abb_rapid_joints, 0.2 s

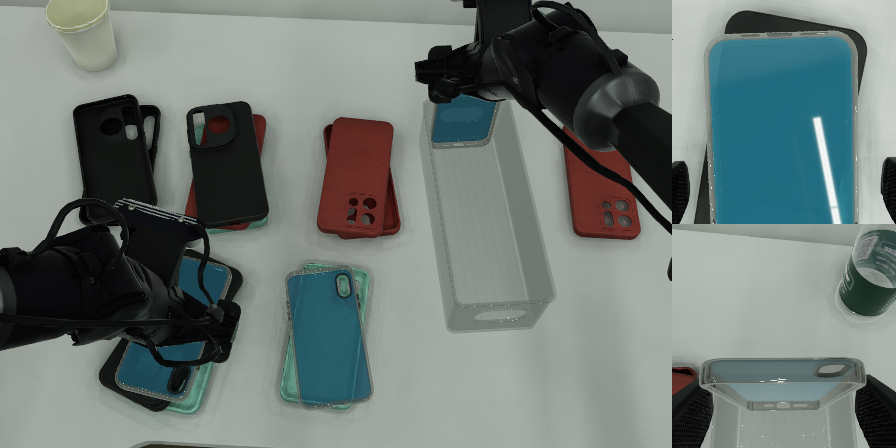R joints 20 123 -97 -15 33 23, 537 -136 132, 61 8 -78, 13 -99 0, 74. L joints -37 97 -44 22 28 -45, 273 152 41, 27 -3 -96, -16 -99 -2, 99. Camera 20 -28 691, 50 4 -86, 8 -100 0
T_ROB_R: MoveAbsJ [20.4,123.2,-96.7,-14.8,32.6,22.5], vmax, fine, tool0;
T_ROB_R: g_MoveTo 74.3;
T_ROB_L: MoveAbsJ [-36.7,97.2,-43.8,21.6,27.9,-44.6], vmax, fine, tool0;
T_ROB_L: g_MoveTo 98.5;

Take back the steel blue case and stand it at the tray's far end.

T_ROB_R: g_MoveTo 99.6;
T_ROB_L: g_MoveTo 64.1;
